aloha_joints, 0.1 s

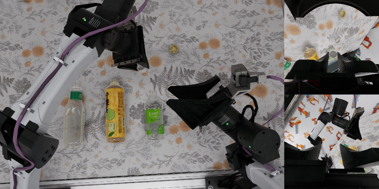R joints 19 69 13 75 -30 68, 258 -101 259, 62 73 28, 57 -17 -81, 68. L joints -33 133 129 -66 21 -37, 376 -33 131, 6 -48 -88, -2 -88 48, 31. Camera 166 -17 777, 18 -2 -98, -7 -100 1
[-0.570, 2.323, 2.256, -1.146, 0.359, -0.639, 0.33, 0.336, 1.198, 0.228, 1.317, -0.521, 1.181, 0.72]

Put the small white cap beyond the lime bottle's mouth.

[-0.493, 2.107, 2.085, -1.122, 0.758, -1.040, 0.00, 0.346, 1.198, 0.235, 1.306, -0.506, 1.174, 0.72]
